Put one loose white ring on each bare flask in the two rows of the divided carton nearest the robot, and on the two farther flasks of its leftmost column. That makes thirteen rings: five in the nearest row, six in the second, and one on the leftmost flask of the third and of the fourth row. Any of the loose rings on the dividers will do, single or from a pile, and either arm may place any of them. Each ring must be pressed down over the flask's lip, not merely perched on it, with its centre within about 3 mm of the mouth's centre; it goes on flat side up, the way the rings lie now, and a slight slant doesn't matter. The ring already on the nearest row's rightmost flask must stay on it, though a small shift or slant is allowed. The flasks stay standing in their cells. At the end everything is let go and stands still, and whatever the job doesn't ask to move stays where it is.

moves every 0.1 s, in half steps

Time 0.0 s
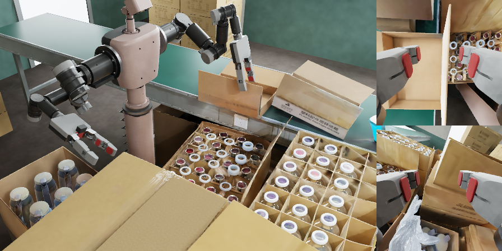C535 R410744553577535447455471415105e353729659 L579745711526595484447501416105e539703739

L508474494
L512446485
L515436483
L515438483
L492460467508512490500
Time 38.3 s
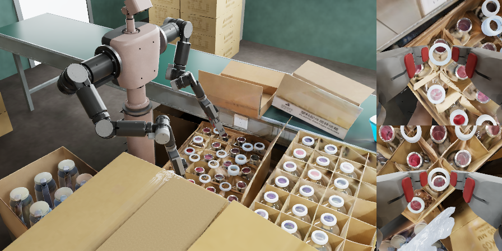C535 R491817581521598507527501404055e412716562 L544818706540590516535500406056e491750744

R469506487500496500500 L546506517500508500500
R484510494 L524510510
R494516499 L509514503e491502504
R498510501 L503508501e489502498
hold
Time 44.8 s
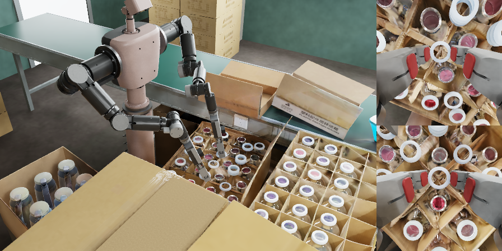C535 R518821611538592512527501404055e424720578 L543825662522598501500501400055e509726722

R489482498 L500466500
R479484495500496500500 L492468524499492496500
R472484495 L483472550499484491500
R466490492 L472482580500478490500
R460494491500498500500e468522478 L466488600501474487500
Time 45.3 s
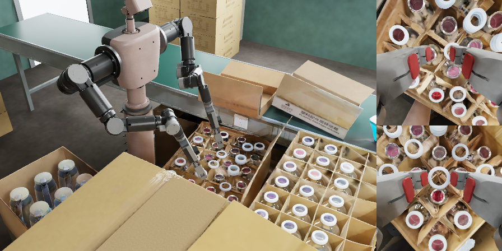C535 R512817609538592512528501404055e419721572 L539817676529596504514500401055e506735729

R460498491500496500500e465524480 L461494611499464491500
R459500496 L459498617498456497500
R458504495501496502500 L460502619499464503500e446554556
R458508495 L457506618498472508500e445548561
R463512496 L464510607498486511500
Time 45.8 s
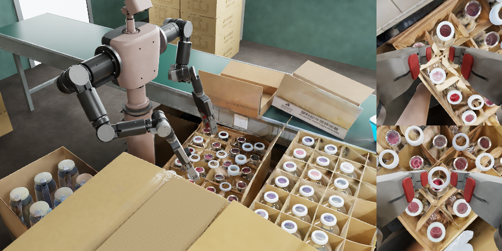C535 R502817606538592513530500405055e411726567 L529816707526596511544499410053e494750744

R467516498501496502500e474518494 L469512593496502512500
R476516504e481518501 L478512568497510509500
R486516507 L484516552498514508500e474518547
R491516508 L491518526499506506500e467510522
R496518508 L496518508
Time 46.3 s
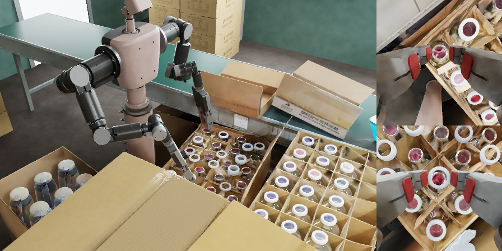C535 R499821605538592513531501405055e407729567 L525820721519598508539500408053e489755758

R497510509 L498508501
R494504509
R496502508
R496502508
R495502511
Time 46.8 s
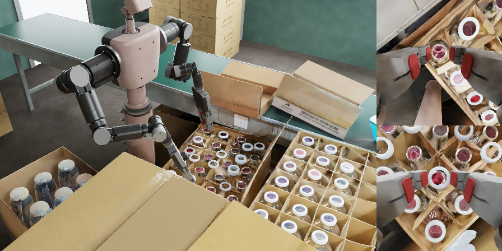C535 R499822604537592513531501405055e407729567 L525821721519598508539500408054e489756758

R494502509
R498500504
hold
hold
hold
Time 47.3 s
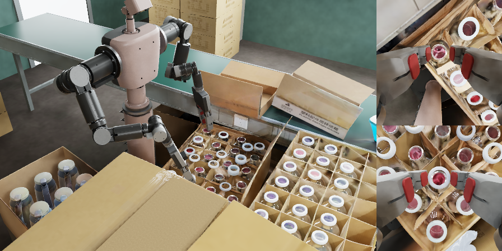C535 R498822606537592514532501405055e407729567 L525821721519598508539500408056e489756758

hold
hold
hold
hold
hold
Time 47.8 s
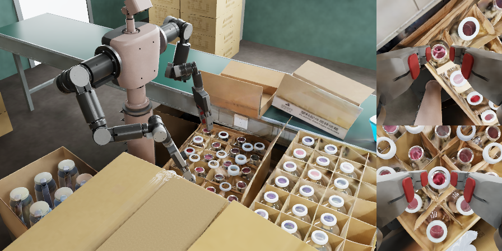C535 R498822606537592514532501405055e407729567 L525821721519598508539500408056e489756758

hold
hold
L508490473500500500518
L516482446500498500518
L526482417500494500516
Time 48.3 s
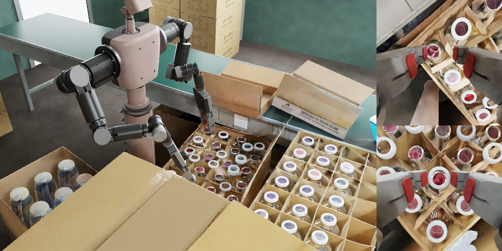C535 R498822606537592514532501405055e407729567 L528819713519598509540501408076e492752750

L531484397500494500511e523456409
L535486384499496498515
L535492380500498500512
L537494380499522498515
L541496383499544496511e561436451
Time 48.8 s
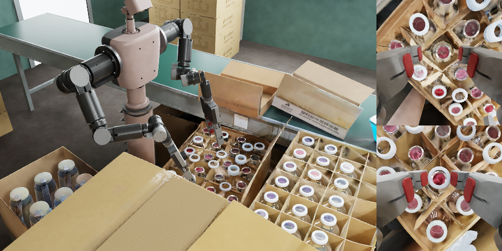C535 R498822606537592514532501405055e407729567 L536817681520598507531500405104e500738729

L536500396502548496500e559440462
L533498410501546494500
L526504434501532497500
L518510452500520500500
L510512476499510498500
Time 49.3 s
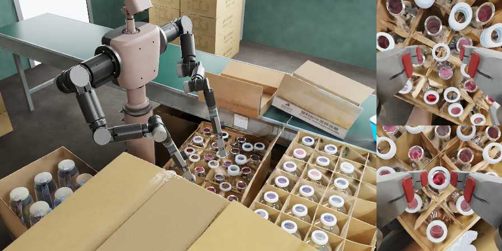C535 R498822606537592514532501405055e407729567 L543819663524597501500501400106e508726721

L502514496
L500510500e506494498
Le508492497
hold
hold
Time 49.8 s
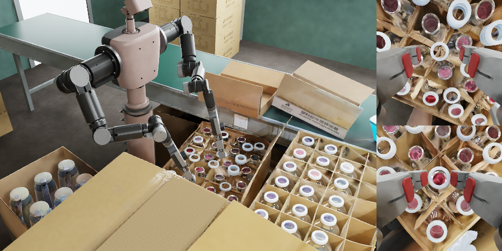C535 R498822606537592514532501405055e407729567 L543821662524597500499500400106e509726721

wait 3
L501504502501498502465
L504510502501498502465
L503516501
L500524500
L500524500
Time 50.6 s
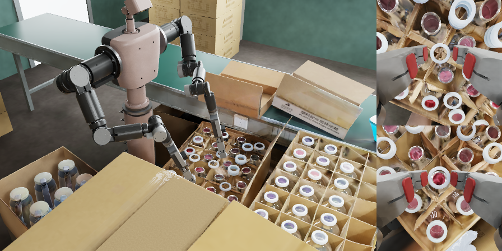C535 R498822606537592514532501405055e407729567 L544824662524597501500501400072e509725721

L501522502
L500518500
L500512500
L498506501502500499485
L498502501502500499483
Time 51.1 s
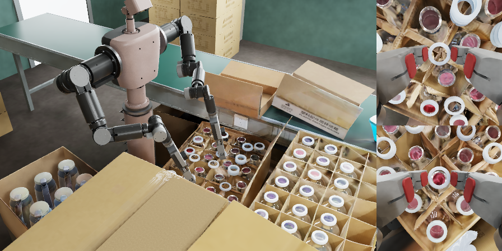C535 R498822606537592514532501405055e407729567 L544829662524597501500501400055e508725721

hold
hold
L500498500
L502496499
L500488500
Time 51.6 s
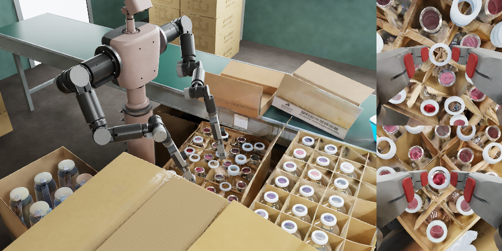C535 R498822606537592514532501405055e407729567 L544828663524597502500502400055e508725721

L500480500
L500472500
L500466500
L492468524499496496500
L485472549499492491500
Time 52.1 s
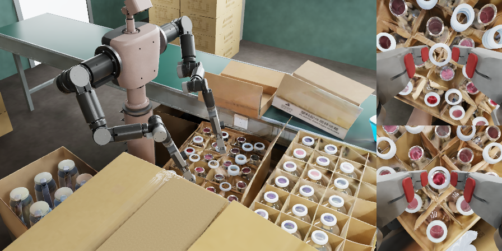C535 R498822606537592514532501405055e407729567 L543819666527596502502501400055e508729724

L471480578499488488500
L461486596498484487500
L458494613499468491500
L456496617498452497500
L457500618497454502500e437546545
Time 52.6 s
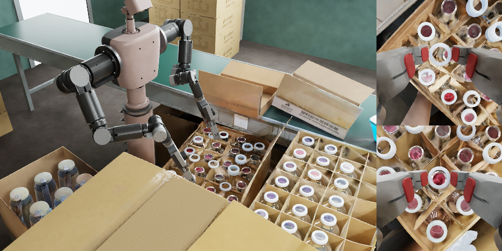C535 R498822606537592514532501405055e407729567 L535816691533594509528499404055e499745737

L459502617497462507500e441542552
L462508605498482511500
L467512590497504514500
L476514572498508511500
L481516551498506508500e470518545
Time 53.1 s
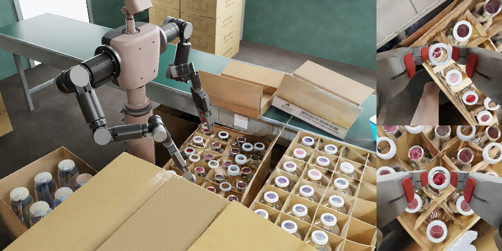C535 R498822606537592514532501405055e407729567 L526818719523597511540501408055e491754754

L490516528499504506500e463510520
L496518508
L498510501
hold
hold
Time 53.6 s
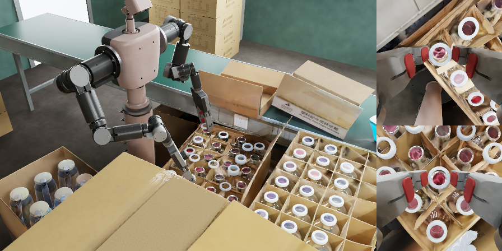C535 R498822606537592514532501405055e407729567 L525821720522597509538500408055e486756757

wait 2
L509498506
L516498513
L508504509
L502510503e475500495
L500506500e474500491
